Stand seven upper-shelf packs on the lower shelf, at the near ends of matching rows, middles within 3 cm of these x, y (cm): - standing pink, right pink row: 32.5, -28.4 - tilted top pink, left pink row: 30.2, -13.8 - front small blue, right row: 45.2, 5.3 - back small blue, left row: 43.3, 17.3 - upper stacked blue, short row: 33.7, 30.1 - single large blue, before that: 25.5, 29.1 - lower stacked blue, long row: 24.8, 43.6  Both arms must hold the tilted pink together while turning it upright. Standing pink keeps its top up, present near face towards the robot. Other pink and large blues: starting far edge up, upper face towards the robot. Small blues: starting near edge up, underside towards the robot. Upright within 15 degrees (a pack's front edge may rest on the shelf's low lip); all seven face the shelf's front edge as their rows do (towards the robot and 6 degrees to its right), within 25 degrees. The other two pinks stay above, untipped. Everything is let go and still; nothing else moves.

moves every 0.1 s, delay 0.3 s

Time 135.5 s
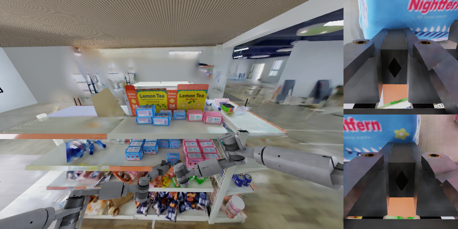C526 R511692398495560580600505503000e576594331 L493692398538556574592478469000e389630309 E500526

R503500514e505505499 L504499513
R504500513 L504500514
R504500513 L503500514
R503500514 L503499514
R503500513 L504499513
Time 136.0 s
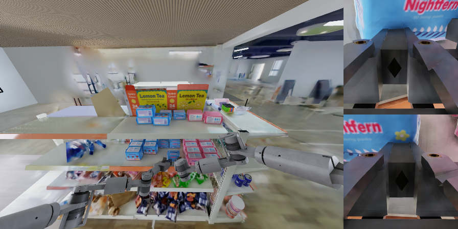C526 R513691406495560580600505503000e578595331 L495692406538556574592478469000e392628312 E500526

R502500513 L503499513
R502500513 L502499514
R501500513 L502499514
R501500513 L502499514
R502499514 L502499514
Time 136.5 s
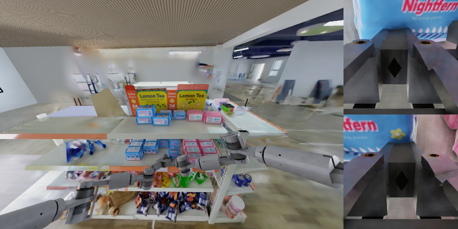C526 R514692413495560580600504503000e579594332 L496692413538556574593478469000e397625315 E500526

R501499514 L503499514
R501500513e499505497 L502499514
R502500513e499505497 L502499513
R501500513 L501500514
R500500513 L501499514
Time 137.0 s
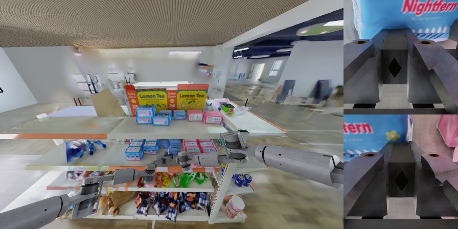C526 R516691421496559580600504502000e578594332 L497692421538556574593478469000e401623318 E500526

R499500513 L500499514
R499500513 L501499514
R499500512 L501499512
R498500500 L499499500
R497500489 L497500490
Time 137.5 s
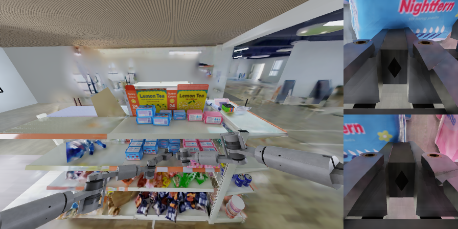C526 R518692429496559580600504502000e577595331 L498692428538556574593478469000e404620320 E500526

R498500486 L498499487
R498500487 L496500487
R497499487 L496500487
R498500487e505506499 L496501487
R498500487e505507498 L496501487
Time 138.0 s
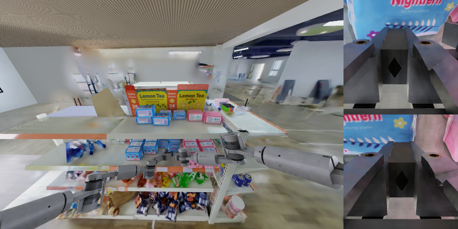C526 R514691424495560580600505503000e576595330 L498691424539555574592477469000e402621320 E500526

R499500487 L496501487
R498500487 L495501487
R498500487 L496500487
R498500486 L496500487e490502498
R498500487 L495501487
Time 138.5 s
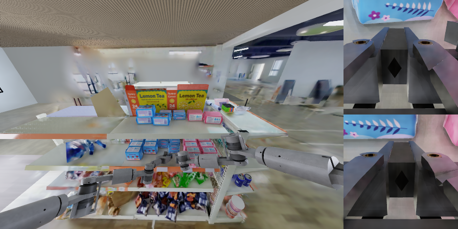C526 R513691417495560580600505503000e578597330 L496691417539555574592477469000e396624317 E500526

R498500487 L495500487
R498501486 L496500486
R498500487 L496501487
R498500488 L496501489
R498500492 L497500493
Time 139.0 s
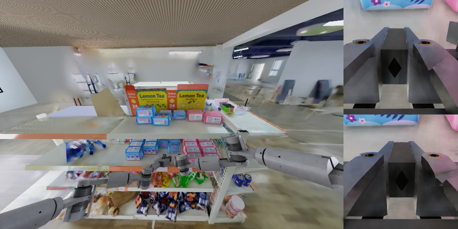C526 R512691410495560580600505503000e579597330 L494691410539555574592477469000e392626316 E500526

R498500493 L498500493
R498500492e502507496 L498500492
R499500492e502507496 L498500492
R499501492 L498501493
R499500493 L498501493
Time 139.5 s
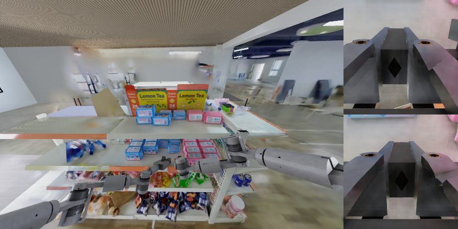C526 R511691406495559580600505503000e579598330 L492691405539555574592477469000e389627313 E500526

R499500494 L498500494
R499500495 L498500495
R499500495 L498500495
R499500495 L498500496
R499500495 L498500496
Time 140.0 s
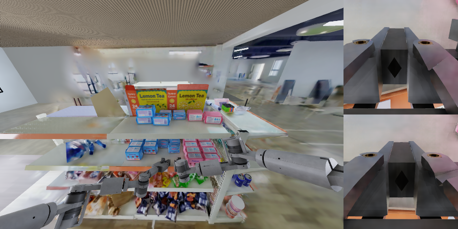C526 R511691402495560580600504503000e580600329 L491692402539555574592477469000e387629312 E500526

R499500496 L499500497
R499500497 L499500497
R500500497 L499500497
R500500497e502506497 L499500497
R499500497e502506496 L499500497
